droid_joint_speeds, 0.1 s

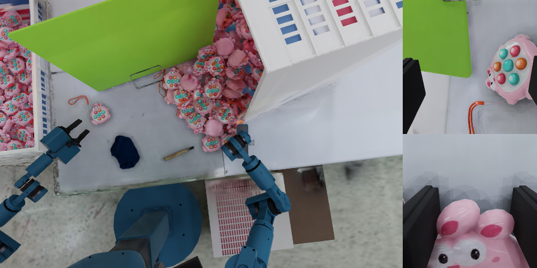R joints 127 -63 53 91 38 -110 -50, 409 -513 17, -2 -11 -99, -99 13 1, 40. L joints -97 -66 141 -115 2 37 39, 553 179 130, 68 -61 -41, -57 -9 -82, 59. Camera 343 -318 1206, 11 -1 -99, -11 -99 0

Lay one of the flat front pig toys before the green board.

[0.00, 0.00, 0.00, 0.00, 0.00, 0.00, 0.00, 1.00, 0.67, -0.62, -0.59, -0.38, -0.11, 0.00, -0.87, 0.10]
